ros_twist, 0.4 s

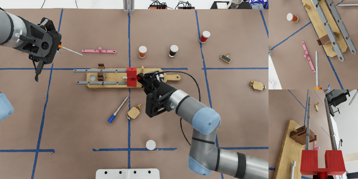R 464 -55 171, 68 59 -43, 54 -1 84, 19. L 527 241 310, 42 -14 -90, -80 42 -43, 14. Camera 173 -11 813, 35 -2 -94, -2 -100 2

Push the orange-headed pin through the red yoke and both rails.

right_twist: {linear: {x: 0.000, y: 0.000, z: 0.000}, angular: {x: 0.00, y: 0.00, z: 0.00}}
right_gripper: {position: 0.000}
left_twist: {linear: {x: 0.028, y: -0.266, z: -0.012}, angular: {x: 0.55, y: -0.04, z: -1.01}}
left_gripper: {position: 0.000}
